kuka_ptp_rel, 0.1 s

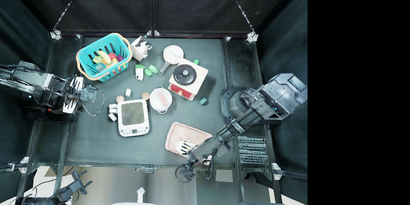R joints 40 14 23 0 54 -24, -231 -199 20, 3 -3 -100, -42 -91 1, 46. L joints -10 -42 50 0 66 -2, -32 282 151, -4 -25 -97, 99 -16 0, 63. Camera -234 -28 876, 27 2 -96, 2 -100 -1

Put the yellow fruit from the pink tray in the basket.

R: PTP_REL {A1 -1.81, A2 -1.83, A3 -0.42, A4 -0.26, A5 1.29, A6 -0.46}
R: GRIP(0.5)
